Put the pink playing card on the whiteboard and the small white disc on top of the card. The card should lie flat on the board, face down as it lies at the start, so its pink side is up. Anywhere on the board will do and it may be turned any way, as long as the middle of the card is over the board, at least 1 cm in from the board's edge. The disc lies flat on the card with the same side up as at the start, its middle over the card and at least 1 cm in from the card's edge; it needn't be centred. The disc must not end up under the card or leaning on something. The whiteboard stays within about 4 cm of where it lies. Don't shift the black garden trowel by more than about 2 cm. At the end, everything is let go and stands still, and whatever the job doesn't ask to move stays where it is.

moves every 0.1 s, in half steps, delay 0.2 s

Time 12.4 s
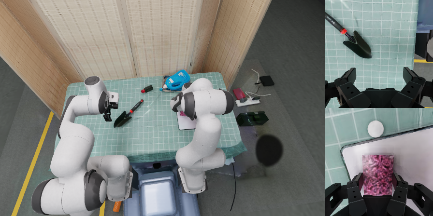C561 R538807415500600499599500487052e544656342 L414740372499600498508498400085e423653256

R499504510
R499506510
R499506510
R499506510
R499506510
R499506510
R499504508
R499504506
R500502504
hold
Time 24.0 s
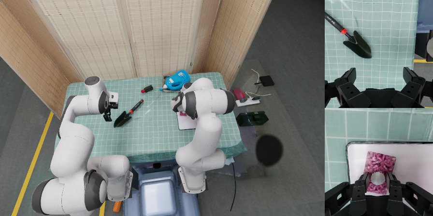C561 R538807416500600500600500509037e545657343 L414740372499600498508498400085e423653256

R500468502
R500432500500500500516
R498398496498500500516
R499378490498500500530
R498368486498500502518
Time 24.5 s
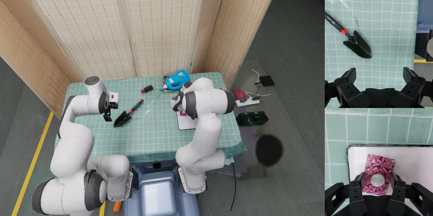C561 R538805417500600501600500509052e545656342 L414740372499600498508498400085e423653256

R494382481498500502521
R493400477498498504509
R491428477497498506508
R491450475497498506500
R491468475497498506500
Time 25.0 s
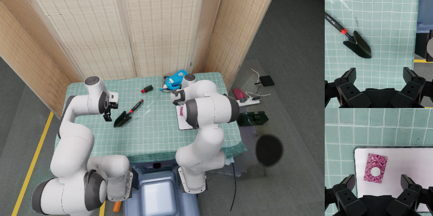C561 R539787419502600501600498508083e544650330 L414740372499600498508498400085e423653256

R491478475495496506500
R491482475495496506500
R491482475495496506500
R491482477497498506500
R491482477497498506500
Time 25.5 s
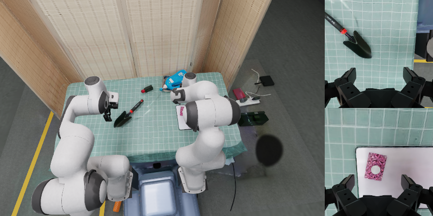C561 R539785419502600501600498509085e544649327 L414740372499600498508498400085e423653256

R491482477497498506500
R491482477497498506500
R491482477497498506500
R492482479
R498484482
R502490486
R503496490
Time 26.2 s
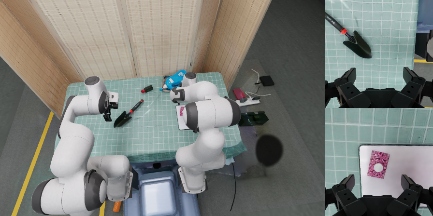C561 R538783417500600500600500509085e544649325 L414740372499600498508498400085e423653256

R505500494
R505502494
R502500496
hold
hold
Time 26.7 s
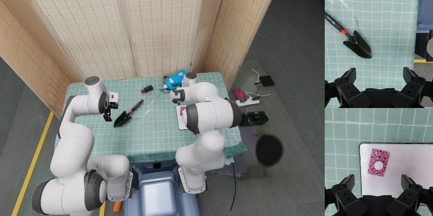C561 R538782416500600500600500509085e544648323 L414740372499600498508498400085e423653256

hold
hold
hold
hold
hold
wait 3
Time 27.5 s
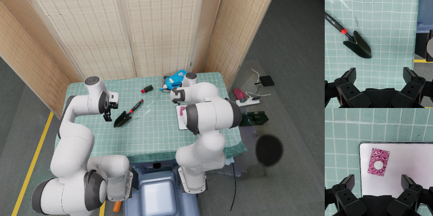C561 R538782416500600500600500509085e544648323 L414740372499600498508498400085e423653256

hold
hold
hold
hold
hold
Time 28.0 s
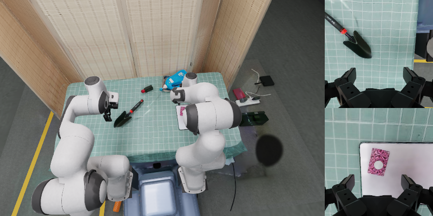C561 R538782416500600500600500509085e544648323 L414740372499600498508498400085e423653256

done
